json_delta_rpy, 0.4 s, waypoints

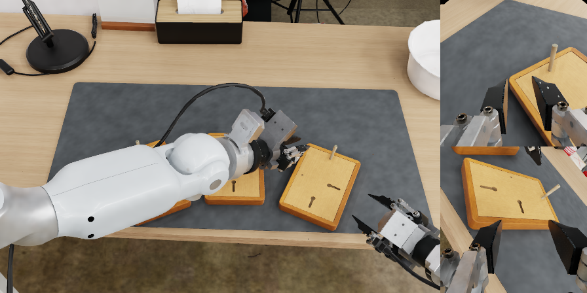R 528 -237 77, 78 43 -46, 62 -58 53, 49. L 682 -135 68, 55 -67 -51, -78 -62 -2, 27. Camera 78 17 841, 61 2 -79, 3 -100 0

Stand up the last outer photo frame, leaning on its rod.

{"right": {"position": {"x": -16.8, "y": 2.3, "z": 7.1}, "rotation": {"roll": -17.2, "pitch": -17.9, "yaw": 14.0}, "grip": 0.55}, "left": {"position": {"x": -19.1, "y": -22.6, "z": 10.8}, "rotation": {"roll": -8.5, "pitch": -9.3, "yaw": -0.9}, "grip": 0.37}}
